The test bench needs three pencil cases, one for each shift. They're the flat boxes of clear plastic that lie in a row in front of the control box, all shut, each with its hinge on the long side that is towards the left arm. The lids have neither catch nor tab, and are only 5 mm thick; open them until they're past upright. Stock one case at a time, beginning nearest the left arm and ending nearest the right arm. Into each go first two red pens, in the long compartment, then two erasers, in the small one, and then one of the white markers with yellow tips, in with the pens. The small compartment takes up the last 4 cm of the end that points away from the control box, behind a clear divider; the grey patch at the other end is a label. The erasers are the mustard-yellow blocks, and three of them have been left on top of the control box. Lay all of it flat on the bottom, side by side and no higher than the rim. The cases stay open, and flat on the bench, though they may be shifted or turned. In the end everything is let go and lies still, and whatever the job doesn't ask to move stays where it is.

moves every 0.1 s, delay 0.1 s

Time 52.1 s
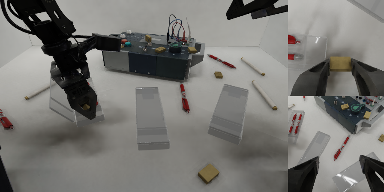C536 R539512333457569559585509551069 L469567322523597503543492410032

L499499519509500489490
L500502518511503488490
L499502515508501490490
L499507510504497494490
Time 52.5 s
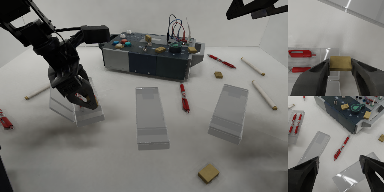C536 R539512333457569559585509551069 L469567331538591515536500407032

L500510505502498496490
L499511504501498497490
L499510504501498497490
L499510503501499497490
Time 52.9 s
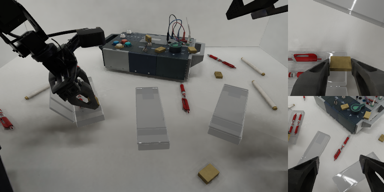C536 R539512333457569559585509551069 L469569332542589517535502406032

L500509502501499497490
L500509502501498497490
L500507500500498497490
L500504499
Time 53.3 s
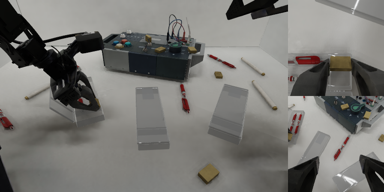C536 R539512333457569559585509551069 L469572334545587520534504406032

L500502499
L500502499
L501502498
L501501498
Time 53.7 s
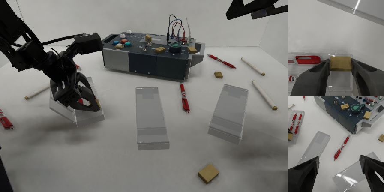C536 R539512333457569559585509551069 L469573334545587521536503407032

L501501498
hold
L500503499499501501490
L500506499
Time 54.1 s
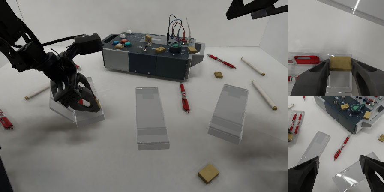C536 R539512333457569559585509551069 L469573334545587520536503407032

L499506499
L500505500
L500505501
L500504501
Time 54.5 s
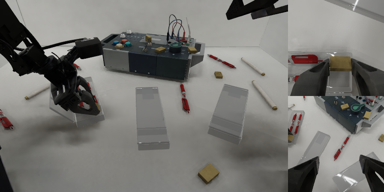C536 R539512333457569559585509551069 L468575333545587519535502406032

L501502501
hold
hold
hold
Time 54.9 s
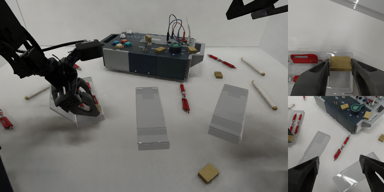C536 R539512333457569559585509551069 L468576333545587519536502407032

hold
hold
L501500500500500500514
L501500500500501500507
L501500500500500500505
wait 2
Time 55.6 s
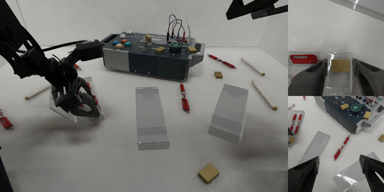C536 R539512333457569559585509551069 L469576333545587519536502407039

hold
hold
L501489503
L503479505
L513469520501499502500
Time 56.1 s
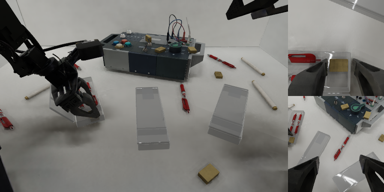C536 R539512333457569559585509551069 L469575333545588518537500407039

L522466532501497504500
L526471538501498505500
L526476539502500505500
L525480538502500504500
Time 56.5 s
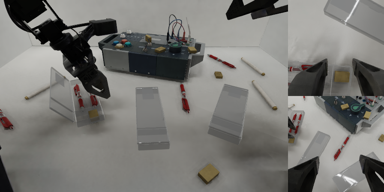C536 R539512333457569559585509551069 L476565341540590517544497410039

L524482536501498504500
L525483536501497504500
L525482536501497504500
L526482536501497503500
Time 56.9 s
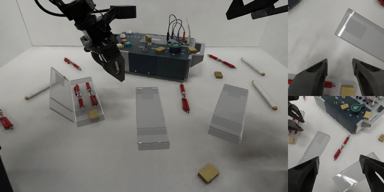C536 R539512333457569559585509551069 L485560352534593516549497413039

L526481537501496503500
L526481537501496503500
L526480537501496503500
L526479538501495502500
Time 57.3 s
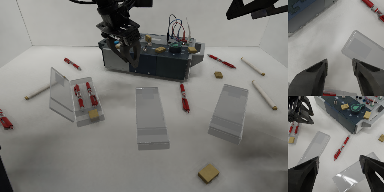C536 R539512333457569559585509551069 L492556362529594515553497415039

L527479537501495502500
L527478537501495502500
L528477537501495502500
L528477536501495502500
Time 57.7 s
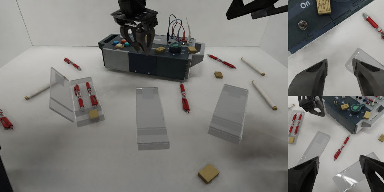C536 R539512333457569559585509551069 L501551374523596514559498419039

L528476537502495502500
L527477536502495502500
L524477533502495501500
L519478526502496500500
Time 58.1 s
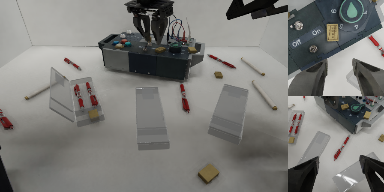C536 R539512333457569559585509551069 L509548384518597513564499423039

L514488520503497500500
L511496516503497500500
L510498513503497499500
L509497511503498499500
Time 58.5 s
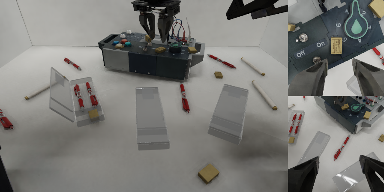C536 R539512333457569559585509551069 L511550388515598513566500425039

L508494511504498499500
L507493510504498498500
L507492510504499498500
L508492510503499498500
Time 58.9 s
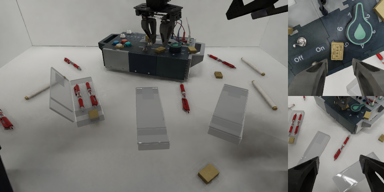C536 R539512333457569559585509551069 L512553389514598513568500427039

L508491511504498498500
L507489509504498498500
L506487508504499498500
L506485507504500498500
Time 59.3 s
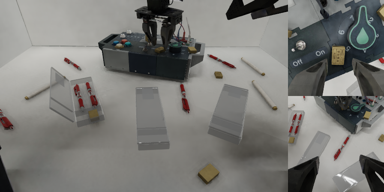C536 R539512333457569559585509551069 L513555390513598513569500427039

L505485507504500498500
L505484508504500497500
L505484507504499497500
L504486506503499498500
